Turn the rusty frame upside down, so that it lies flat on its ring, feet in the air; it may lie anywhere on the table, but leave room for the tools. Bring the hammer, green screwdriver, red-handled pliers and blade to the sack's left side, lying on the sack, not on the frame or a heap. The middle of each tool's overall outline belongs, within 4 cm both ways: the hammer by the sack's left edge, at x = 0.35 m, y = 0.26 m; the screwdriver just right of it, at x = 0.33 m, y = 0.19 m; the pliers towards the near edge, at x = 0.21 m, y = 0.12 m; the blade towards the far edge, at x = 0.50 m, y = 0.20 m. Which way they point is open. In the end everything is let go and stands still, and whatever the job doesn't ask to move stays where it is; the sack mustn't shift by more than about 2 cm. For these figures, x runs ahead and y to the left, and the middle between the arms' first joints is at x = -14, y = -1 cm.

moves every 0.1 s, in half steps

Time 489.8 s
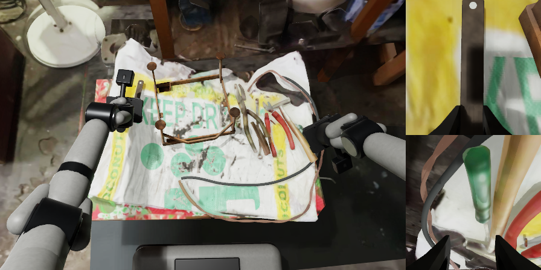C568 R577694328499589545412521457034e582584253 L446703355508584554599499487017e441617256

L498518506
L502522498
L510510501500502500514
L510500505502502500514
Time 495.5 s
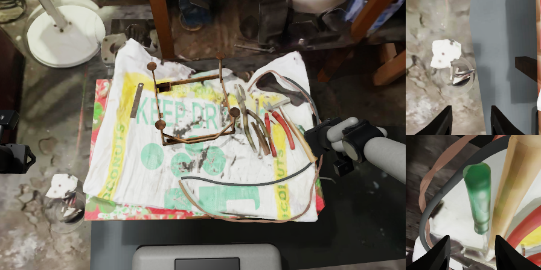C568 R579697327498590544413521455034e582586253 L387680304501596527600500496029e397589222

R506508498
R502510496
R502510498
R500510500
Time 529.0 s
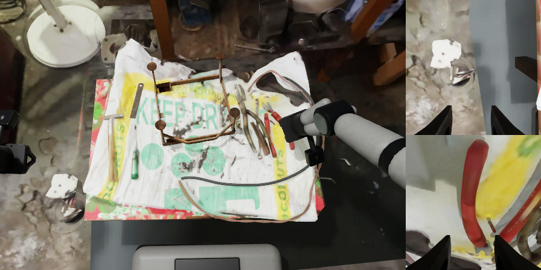C568 R562696332495594533407508465033e575590258 L387680304501596527600500496029e397589222

R502494508
R504494508
R504494508
R504496506
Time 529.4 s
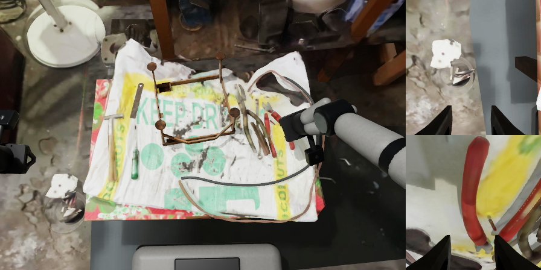C568 R562696332495594534407508465033e575590258 L387680304501596527600500496029e397589222

R502498504
hold
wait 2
R502510502
R504522504
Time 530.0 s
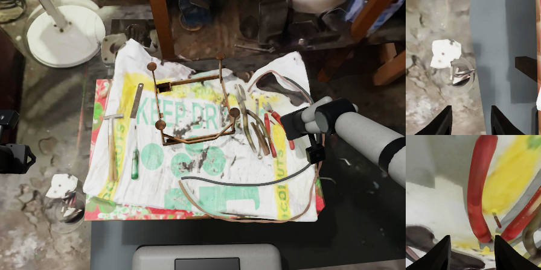C568 R563695334496594535407509465033e575590258 L387680304501596527600500496029e397589222

R500532502
R494532492
R492530492
R496530498
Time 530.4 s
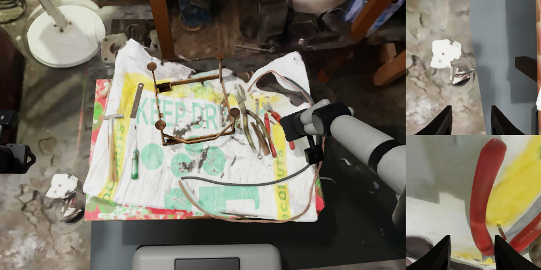C568 R564700335496594535407509465033e572594259 L387680304501596527600500496029e397589222

R498532496
R496536492
R492534494
R494530494
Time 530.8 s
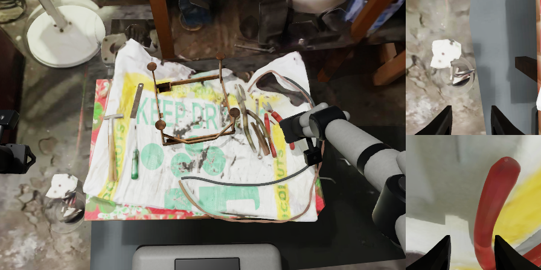C568 R565705335496594535407509465033e568598260 L387680304501596527600500496029e397589222

R492520492498500500467
R492510494500500500467
R498506496500502500481
R498506496500500500485
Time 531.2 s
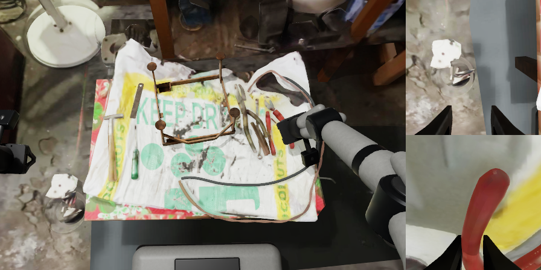C568 R563707335496594535407509465016e567599261 L387680304501596527600500496029e397589222

R498506494498500500485
R498506494498500500485
R502494496
R506482496
R502482498
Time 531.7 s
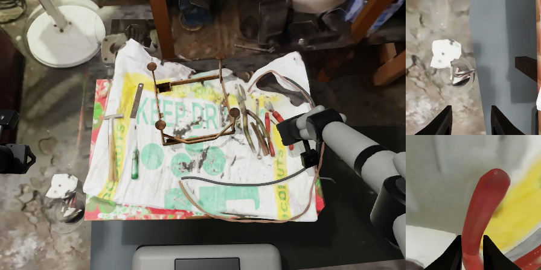C568 R563706333495594534407508465016e568598260 L387680304501596527600500496029e397589222

R506474500
R506468498
R508462494
R512470497
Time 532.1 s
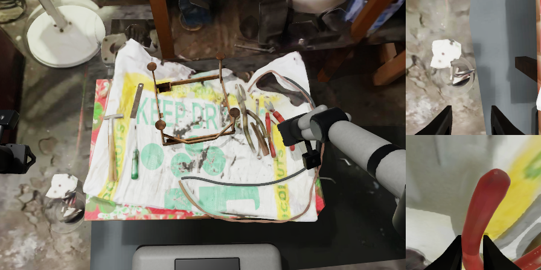C568 R562702332494594534407507465016e573594258 L387680304501596527600500496029e397589222

R514474493
R507476486
R503474482
R507470484
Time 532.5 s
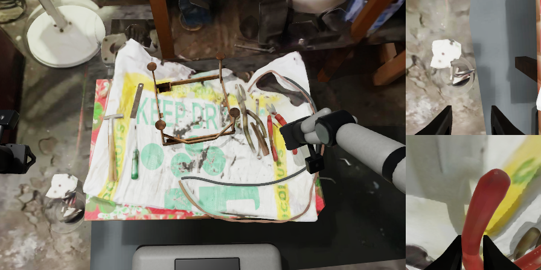C568 R563699327495594533407507465016e578590256 L387680304501596527600500496029e397589222

R509470483
R507474490
R506482500
R502488506
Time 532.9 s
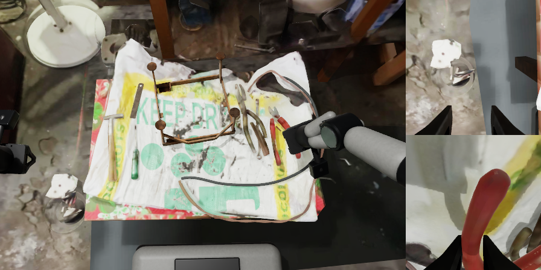C568 R564696324496594533407508465016e581587254 L387680304501596527600500496029e397589222

R502490508
R500492508
R500492508
R500492508
R500492506
R500496504
